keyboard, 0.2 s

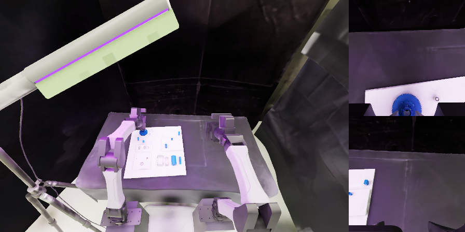R 231 657 445, -2 66 75, 100 1 2, 74. L -230 817 618, 4 77 64, 100 0 -6, 28. Camera 882, 1 74 68, 100 -1 0

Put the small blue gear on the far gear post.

L> f4 x1
